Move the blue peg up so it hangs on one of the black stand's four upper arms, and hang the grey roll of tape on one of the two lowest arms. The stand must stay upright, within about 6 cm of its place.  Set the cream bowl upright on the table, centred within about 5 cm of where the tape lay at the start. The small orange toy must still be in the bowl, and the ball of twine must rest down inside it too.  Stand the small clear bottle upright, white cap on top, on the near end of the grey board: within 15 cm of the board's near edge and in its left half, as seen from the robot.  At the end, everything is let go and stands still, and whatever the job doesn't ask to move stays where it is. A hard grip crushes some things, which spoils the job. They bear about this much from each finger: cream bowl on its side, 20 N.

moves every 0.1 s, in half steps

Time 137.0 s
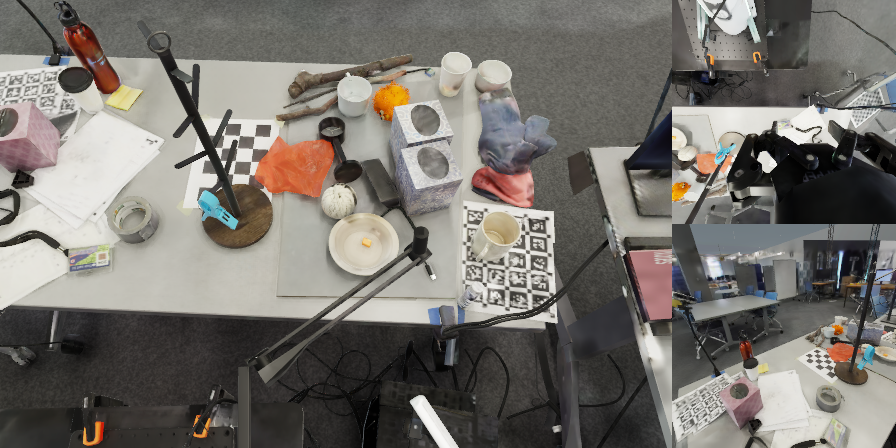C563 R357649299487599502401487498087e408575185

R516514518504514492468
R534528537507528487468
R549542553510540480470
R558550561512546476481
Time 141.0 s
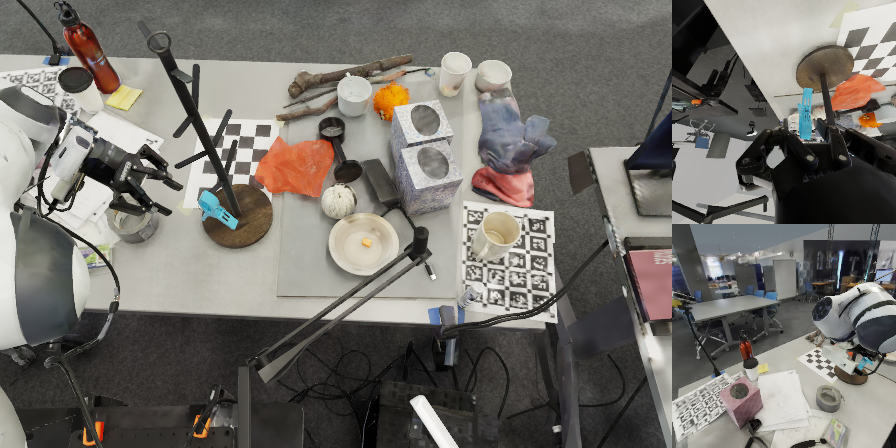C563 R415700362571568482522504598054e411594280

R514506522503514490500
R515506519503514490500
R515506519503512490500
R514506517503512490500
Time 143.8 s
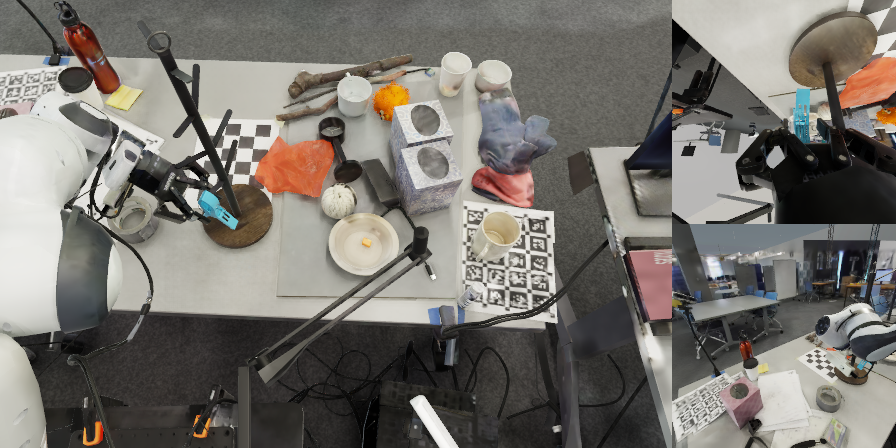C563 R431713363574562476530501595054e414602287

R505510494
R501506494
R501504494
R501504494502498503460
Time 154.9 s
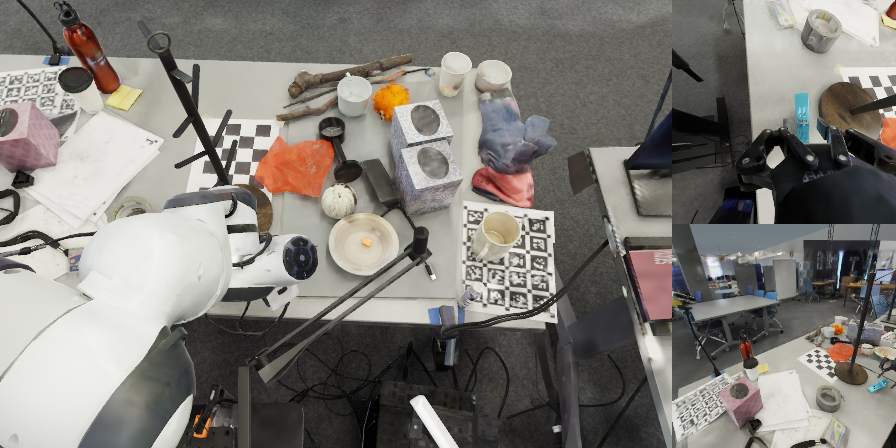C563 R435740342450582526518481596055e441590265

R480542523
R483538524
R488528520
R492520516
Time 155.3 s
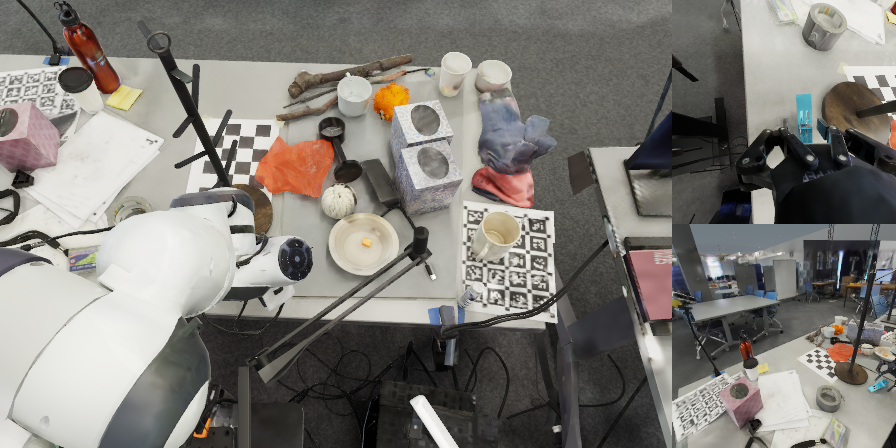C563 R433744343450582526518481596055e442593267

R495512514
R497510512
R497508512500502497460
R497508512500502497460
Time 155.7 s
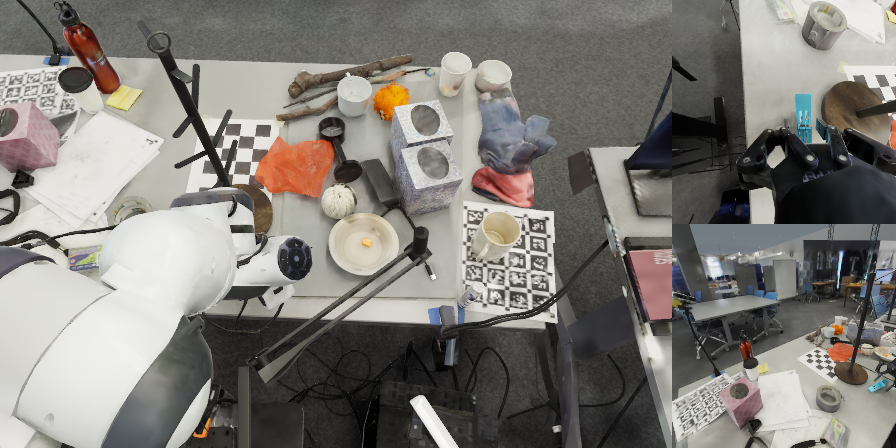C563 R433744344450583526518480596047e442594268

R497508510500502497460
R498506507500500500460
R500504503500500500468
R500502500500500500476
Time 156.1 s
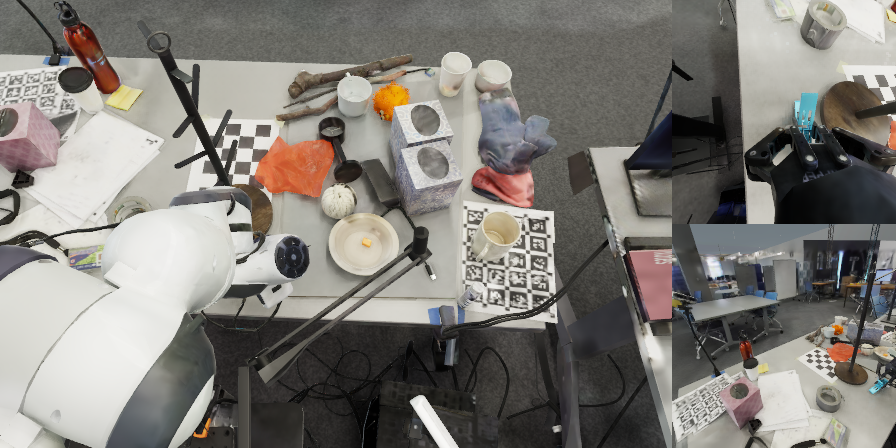C563 R433745345451583527518480596024e443594268

R502502499500500500477
R500502497500500500477
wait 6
R505476496
R506452495
R511424491500500497490
R511398489
R506376475499496488490
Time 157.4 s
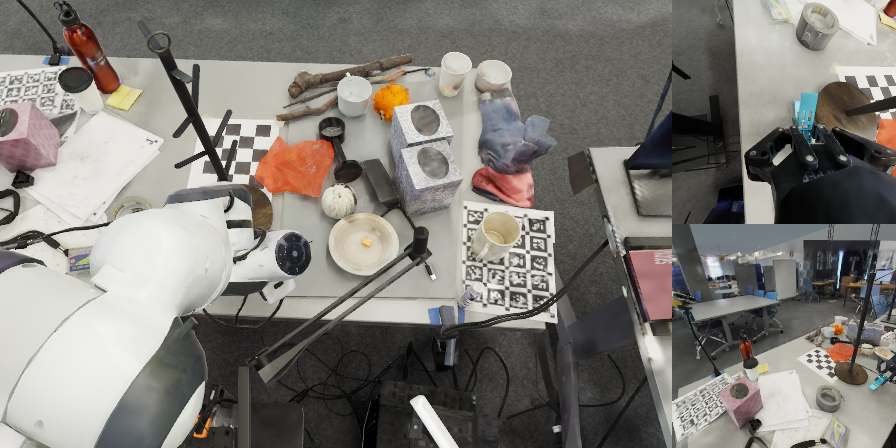C563 R435740347453583529518477596024e440591265

R502364463498492481490e396398416
R497354447498486468490
R492350438498482458490
R491348431497482451490
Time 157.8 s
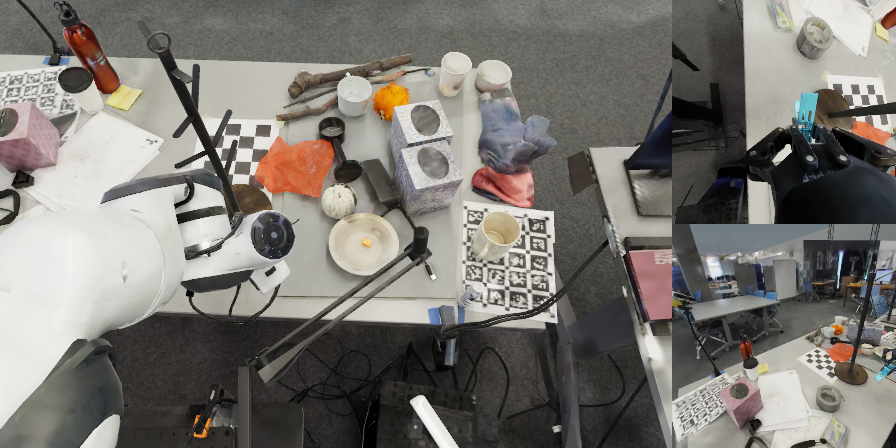C563 R436723345463588528508473596024e428579256

R496348427499484447490
R501350426501484446490
R505352428503484445490
R512354435503486445490
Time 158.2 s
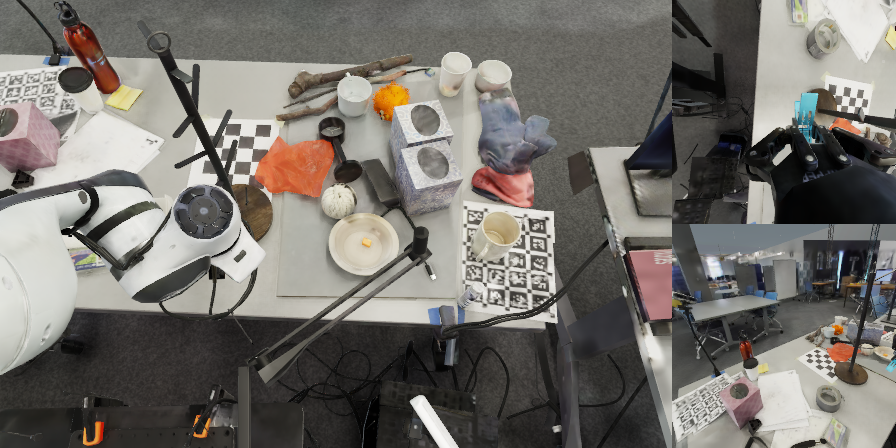C563 R437704339483595527491471595024e411570240

R516354442503486445490
R521356456505486445490
R528356461505488445490
R538358468503488445490
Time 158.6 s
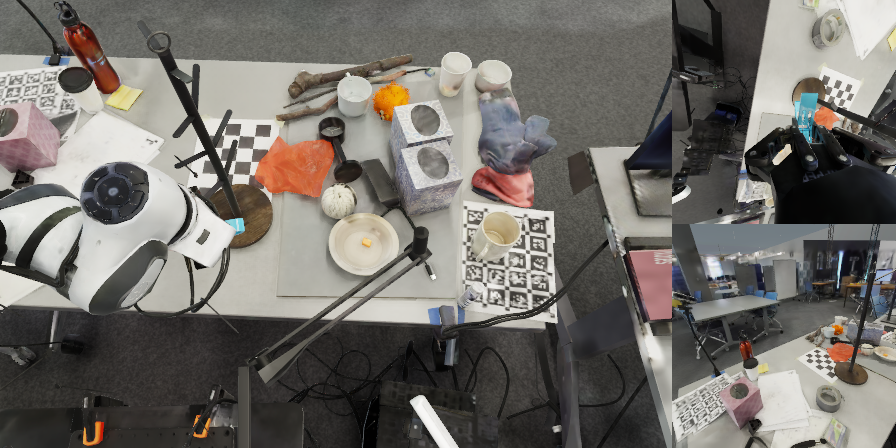C563 R439685338505595532474471592024e396568223

R546360472503488445490
R550360476500488444490
R552360479500490444490
R550358483500490444490
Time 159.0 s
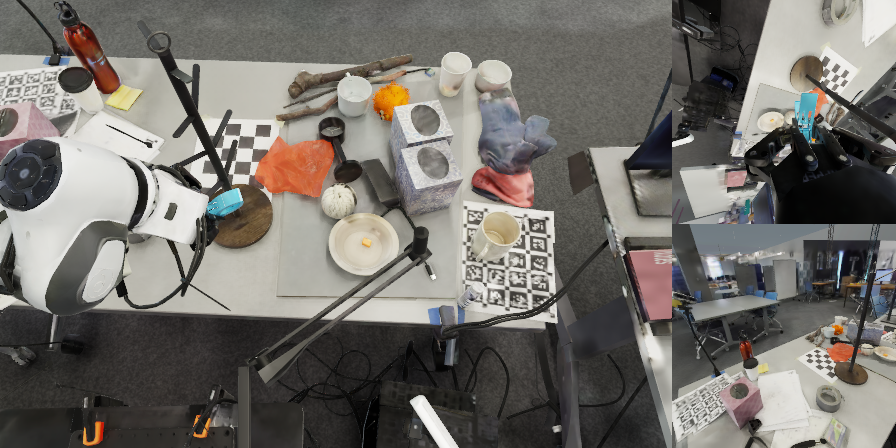C563 R445666339526589537459476588024e385570214

R548356490503490445490e420532446
R543352500501492446490e428530457
R536352507502492448490
R524350524502494450490
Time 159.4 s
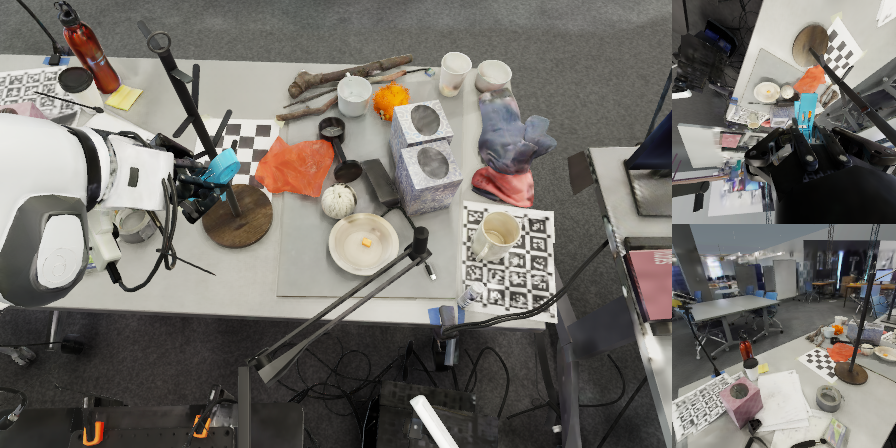C563 R450646342543579543446484583024e377573209

R514348535501494453490
R506346546501496456490
R502344554501496456490
R504386535500500467490
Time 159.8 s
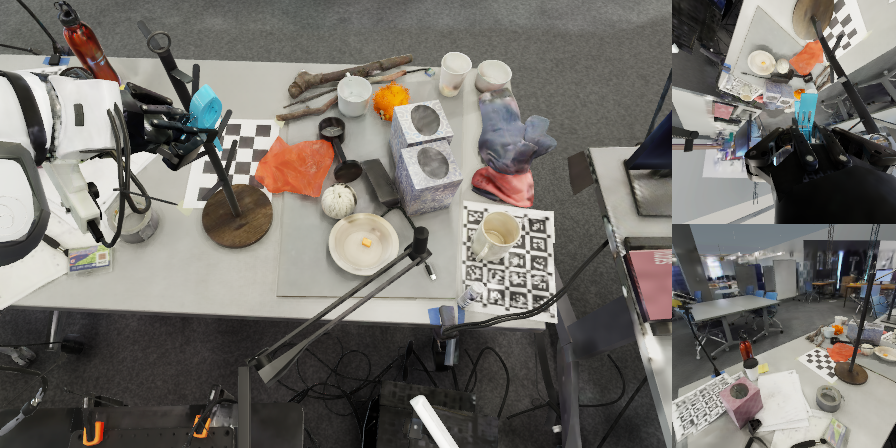C563 R449626352554568549438493578024e372575211

R509426511498506478490
R512462493496508488490
R513476485497510492490
R513480485497510492490
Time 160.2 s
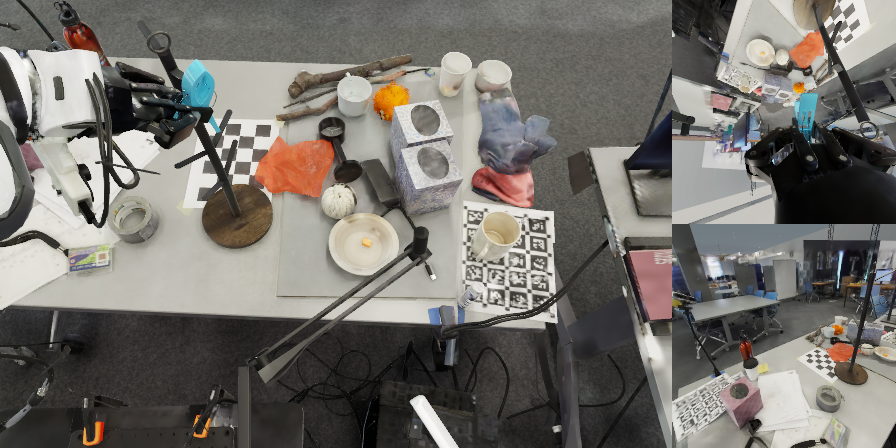C563 R449622354557566550437496578024e371575212

R513480485498510494490
R510482487498508494490
R506486488499506496490
R501492492
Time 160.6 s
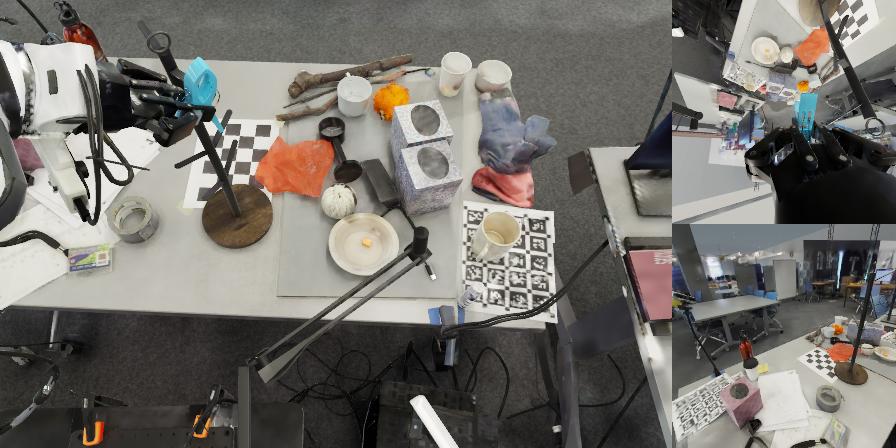C563 R451619353560565547440499580024e370575212

R499496496
R500500497
hold
hold
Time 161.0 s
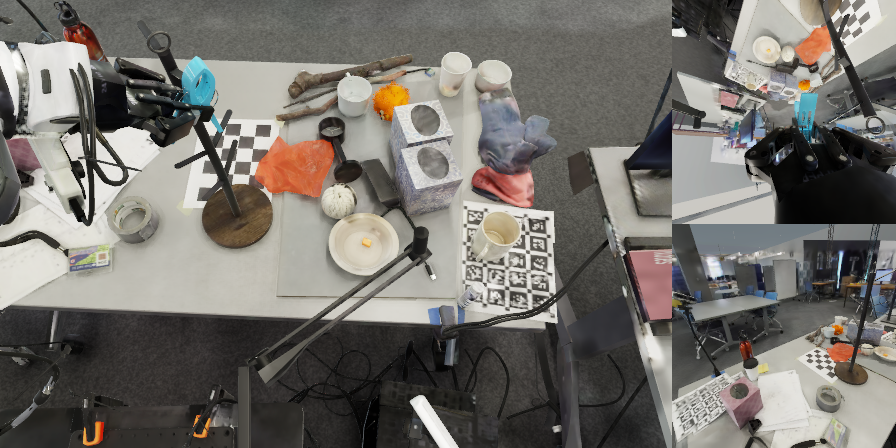C563 R451619352561564546440499580024e369576212

hold
R500504500
R498504501
R498504501
R498504501
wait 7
R488518517500496500490
R479536532497492500490
R474546541496490501490
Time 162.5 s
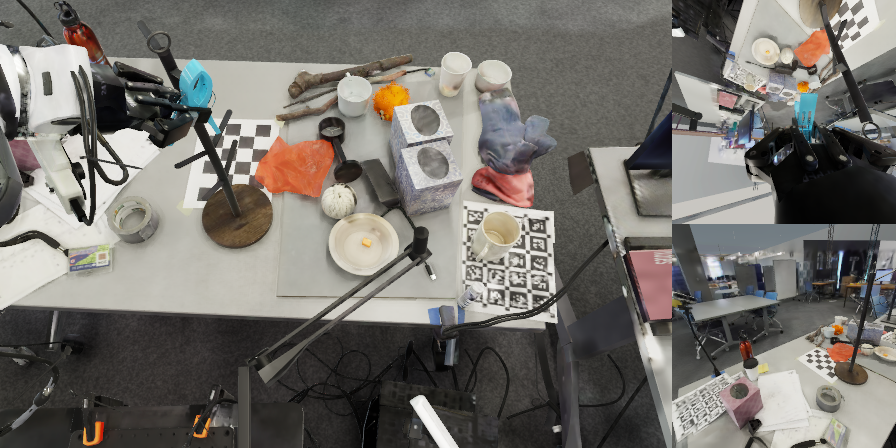C563 R448622354560565547438500579024e370576213

R477548546496492501490
R485536542
R488524540
R488512537
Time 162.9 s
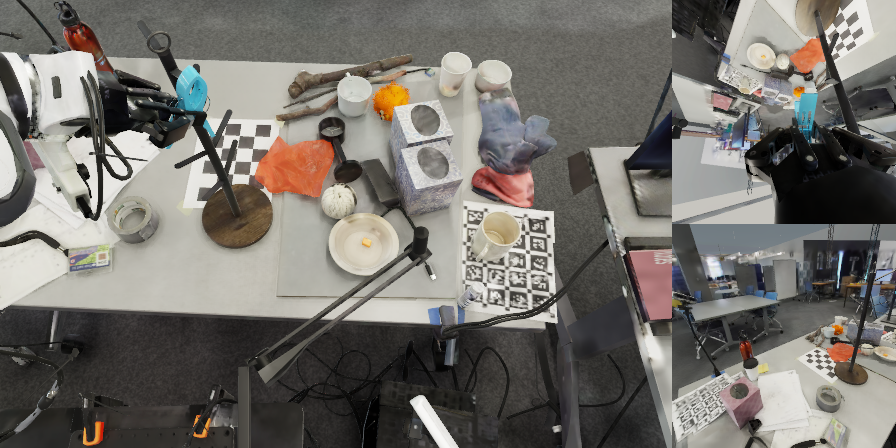C563 R445629358558566547436502577024e371575217

R487508538
R487506538
R488504537
R489504534
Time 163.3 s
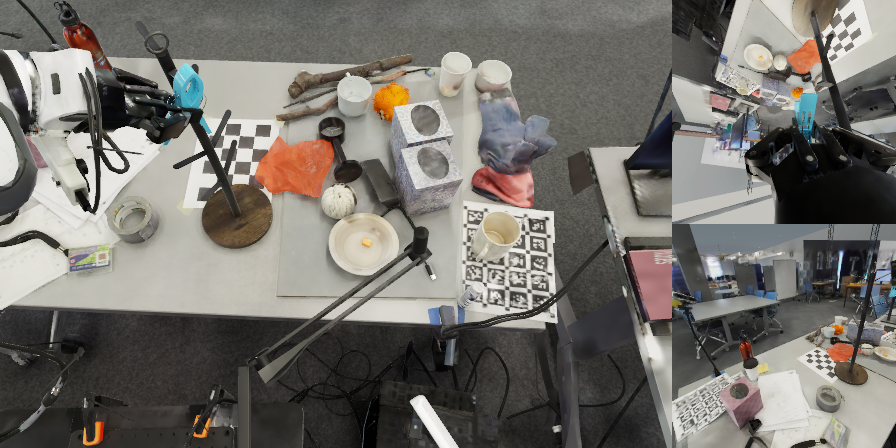C563 R442632362559566547436502577024e371575220

R494498528
R495496526
R497496525
R495498526
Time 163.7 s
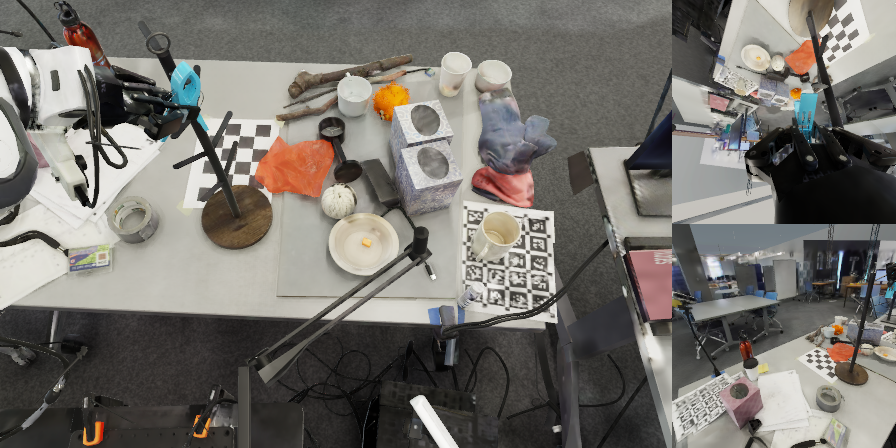C563 R441633364558566547436502577024e372574222

R493500526
R496498524
R499494518
R502492516
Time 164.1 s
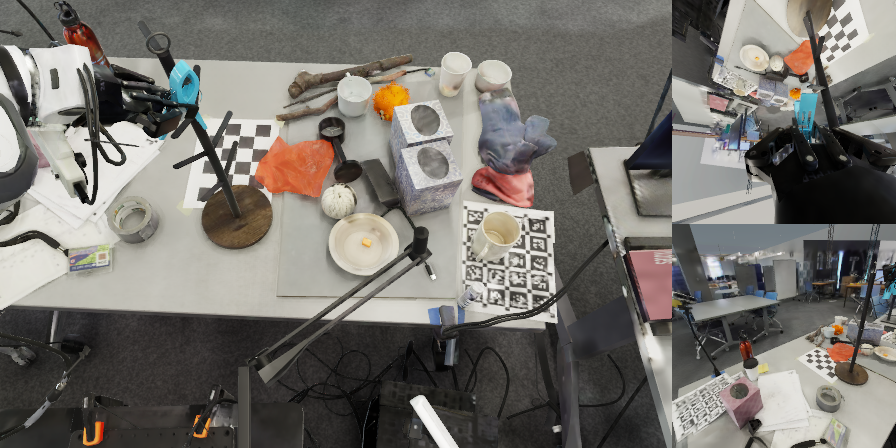C563 R440634365559566547436502577024e372574223

R501492514
R501492514
R503492513
R501492512
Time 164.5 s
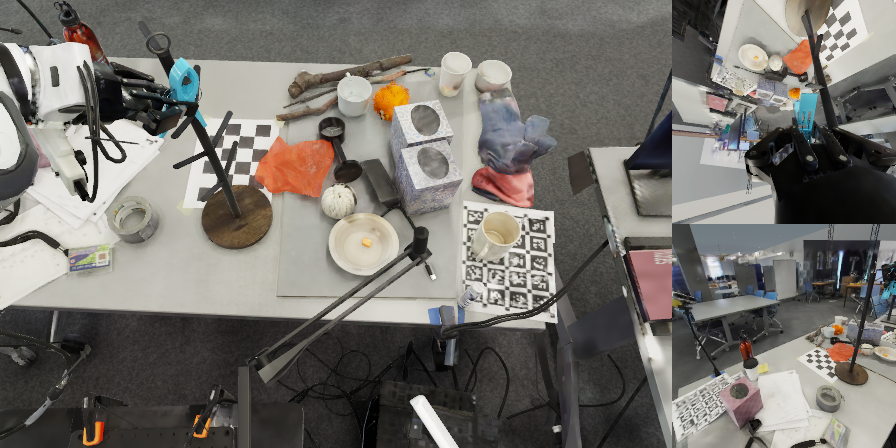C563 R440633366558566547436502577024e372574224

R503494508
R502496503
hold
hold
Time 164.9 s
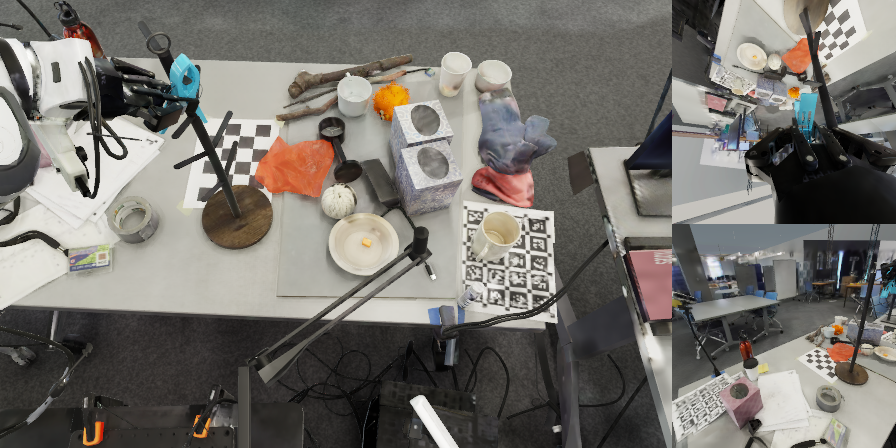C563 R440633367558566548436501577024e373574224

hold
hold
R500500497499500498521
R500500497499500498521
R500500497500500500521
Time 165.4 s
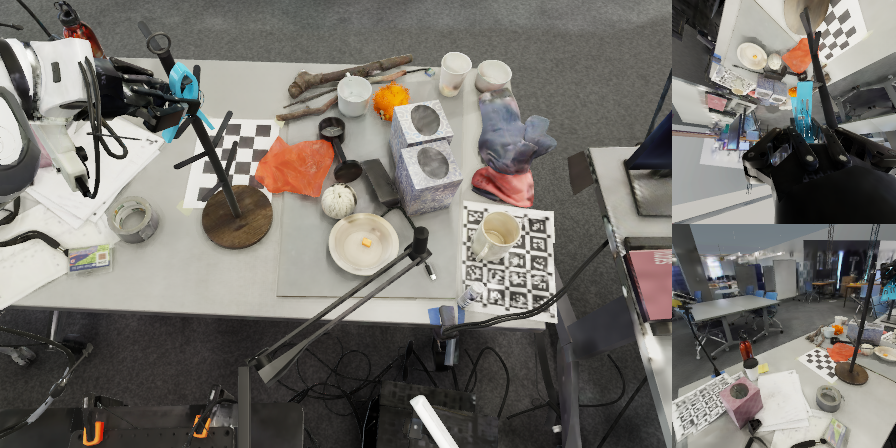C563 R440633367558566547436501577036e373574224

R499500498500500500513
hold
hold
hold
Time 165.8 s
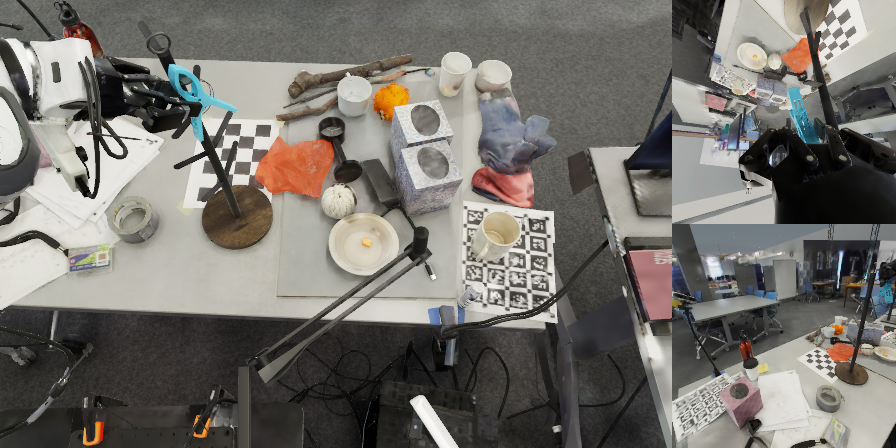C563 R440633367558566547436501577045e373574224

hold
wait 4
R481478482
R461458467
R443442453
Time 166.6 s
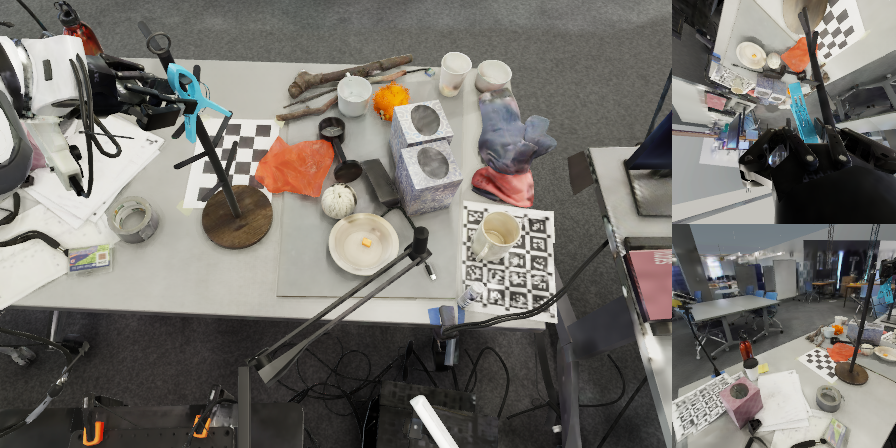C563 R438630367558565548436500577045e372574222

R432438442496500501500
R420470446485494504500
R414502455476488508500
R435518469477490510500
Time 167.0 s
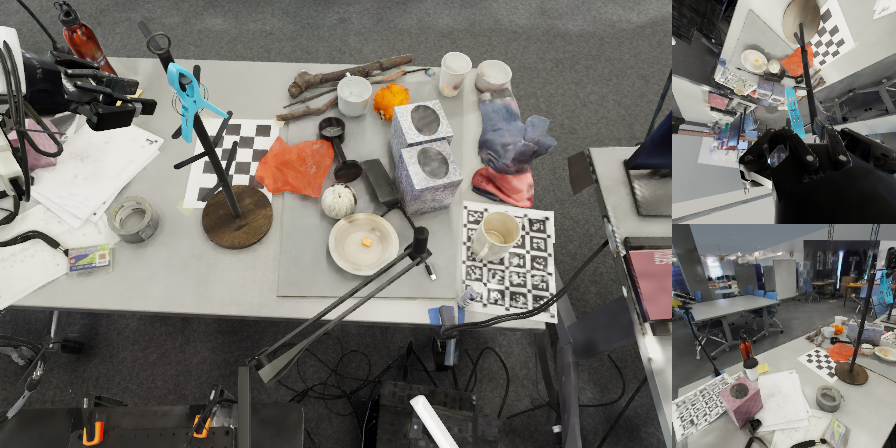C563 R426625361557567547434503575045e369576214

R440538481473486514500
R440550488470484516500
R437558494469482519500
R426564499466480521500
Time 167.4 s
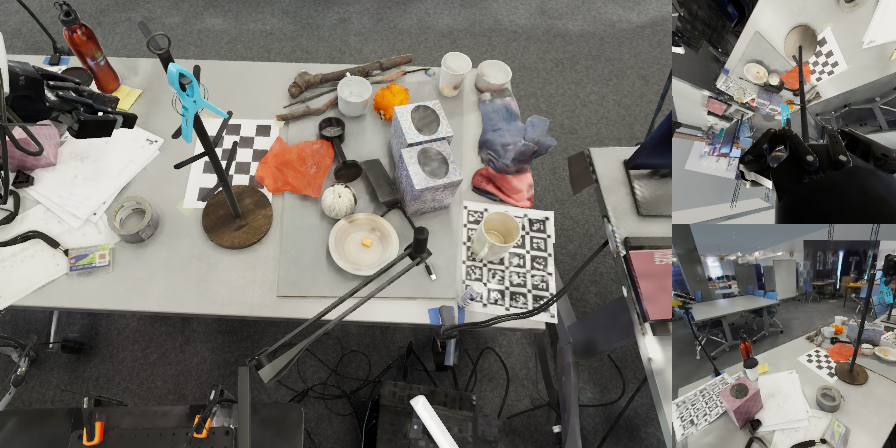C563 R418630358552574542430509571045e371575213

R420570502463478521500
R421566503463480521500
R418570506464480523500
R417574507463478524500
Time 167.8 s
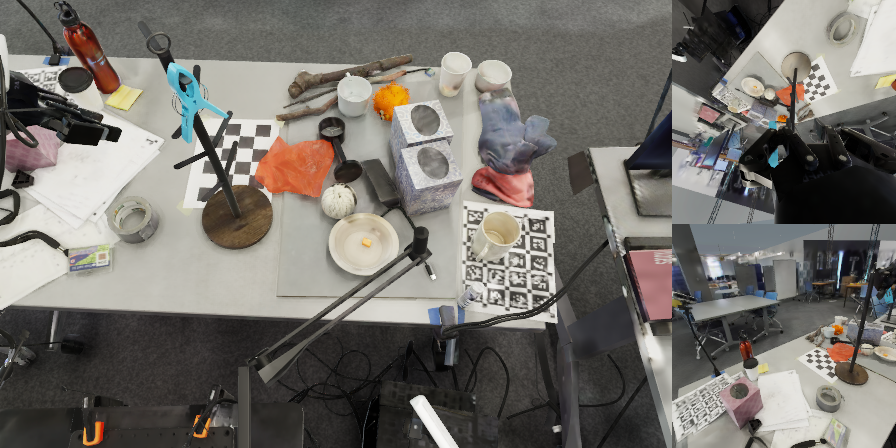C563 R408639358544583534424514564045e377572217

R422572508464478523500
R423576509464478523515
R425578511463478524515
R429576513464480523513
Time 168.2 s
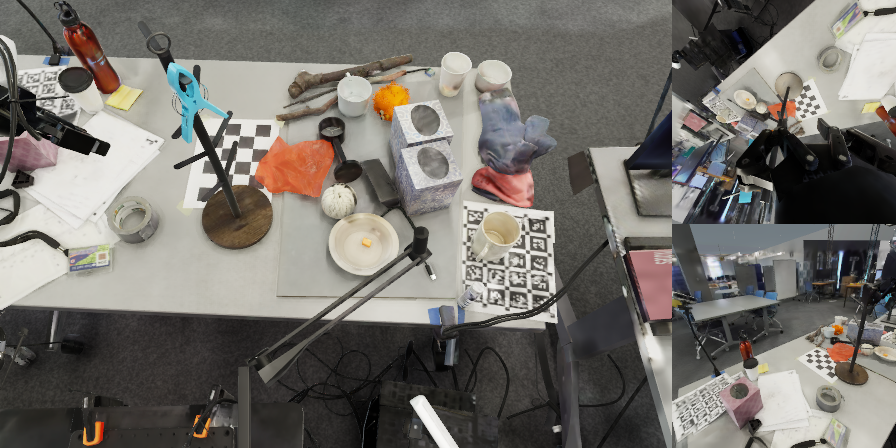C563 R398650359535590525418516555058e384570224

R438570515466480519500
R451566518470482516500
R458564520471482515500
R459564519472484517500
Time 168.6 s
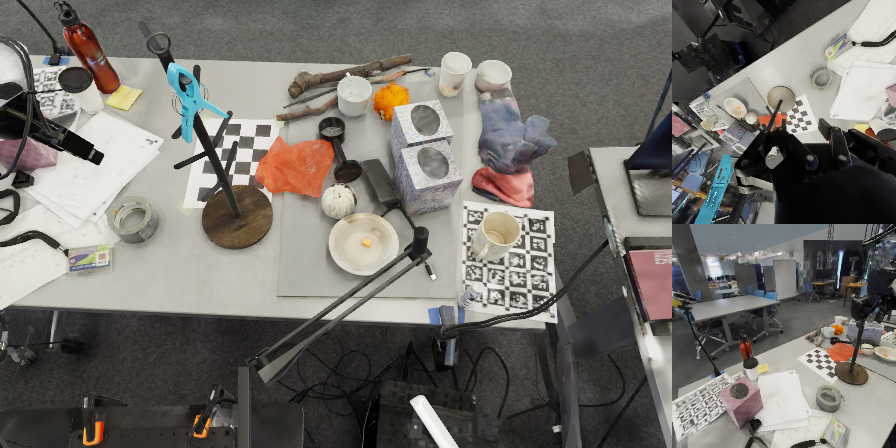C563 R391659361528595516413518546060e395569235

R460566521472486517500
R460568524472488517500
R457570523472488517500
R454574523472488517500
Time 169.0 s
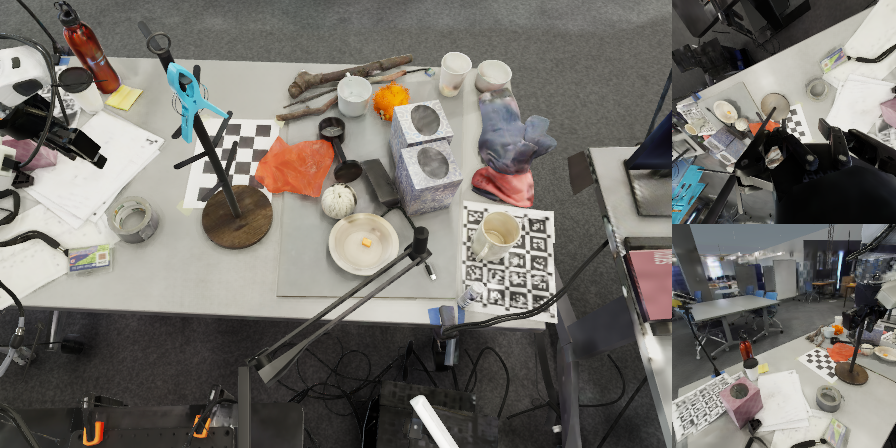C563 R387667363522597507409518538060e408572248

R454578523472488517500
R457582523471488515500
R460584524470488513500
R460586524470488513500
